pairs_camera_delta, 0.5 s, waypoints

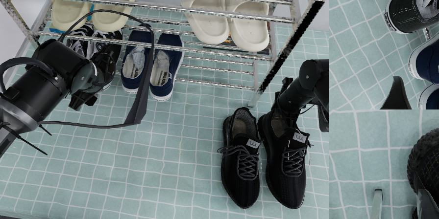R 318 11 676, -2 39 92, -17 90 -39, 23. L -154 -66 564, -2 -2 100, 51 -86 -1, 56. Camera 690, 0 -46 -89

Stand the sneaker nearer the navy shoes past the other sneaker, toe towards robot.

R: position x=+4 y=-1 z=+17 rotation rx=+0.9 ry=+1.0 rz=+0.6 grip=-23 | L: position x=+46 y=-15 z=+47 rotation rx=-5.3 ry=-3.9 rz=-11.6 grip=-9
